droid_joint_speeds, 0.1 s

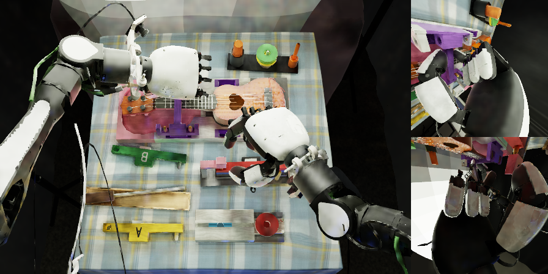R joints -37 -56 43 -139 -38 105, 392 -35 105, -11 87 -49, -98 -18 -9, 34, tips 41 104 71, 45 48 83, 26 79 3, 39 82 -12, 57 74 -22. L joints 19 -90 121 97 -69 9, 551 74 63, 0 -4 -100, 3 -100 4, 13, tips 24 -92 78, 24 -56 82, 19 -76 14, 35 -76 4, 52 -75 -7. Camera 151 -9 869, 34 3 -94, 1 -100 -3

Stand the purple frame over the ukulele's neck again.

[0.01, -0.21, 0.00, 0.20, -0.09, -0.25, 0.67, 0.000, 0.000, 0.000, 0.000, 0.000, 0.000, 0.000, 0.000, 0.000, 0.000, 0.000, 0.000, 0.000, 0.000, 0.000, -0.01, 0.01, 0.01, 0.01, -0.01, -0.01, 0.67, -0.002, -0.017, 0.005, 0.000, 0.013, 0.006, 0.000, 0.000, 0.000, 0.000, 0.000, 0.000, 0.000, 0.000, 0.000]
